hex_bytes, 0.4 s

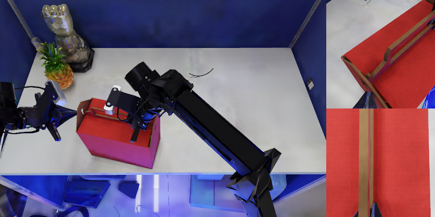R -87 638 343, -45 88 12, 23 -1 97, 5. L -259 614 359, 70 57 44, 54 -1 -84, 0. Camera 846, 0 85 52, 100 0 0

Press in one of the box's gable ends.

8008008008047F9803FFF83987D86F802807806FFF
